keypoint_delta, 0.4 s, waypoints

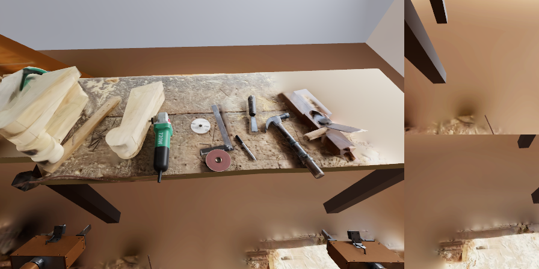R 470 740 131, 1 71 70, 100 -1 -1, 84. L -447 737 147, 2 70 72, 100 -2 -1, 84. Base. Camera 682, 0 79 61, 100 0 0

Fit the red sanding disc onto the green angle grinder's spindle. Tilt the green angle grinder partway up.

R493499500505497502494493508 L506498502499501498499501498 B500500500
